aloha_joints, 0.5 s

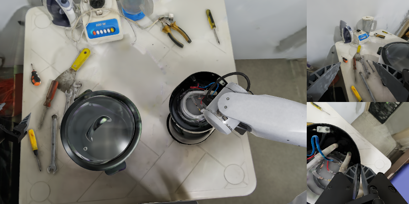R joints 7 -27 -22 -131 165 -27 -82, 307 -208 239, 14 -17 -98, -73 -68 2, 4. L joints 140 -42 -134 -113 -39 27 -38, 357 395 255, 75 -31 -58, -41 -91 -3, 83. Camera 95 10 1150, 29 -2 -96, -6 -100 0
[2.436, -0.736, -2.344, -1.967, -0.673, 0.472, -0.655, 1.00, 0.121, -0.472, -0.377, -2.287, 2.881, -0.471, -1.430, 0.04]

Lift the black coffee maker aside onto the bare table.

[2.436, -0.736, -2.344, -1.967, -0.673, 0.472, -0.655, 1.00, 0.179, -0.455, -0.333, -2.306, 2.918, -0.455, -1.478, 0.00]
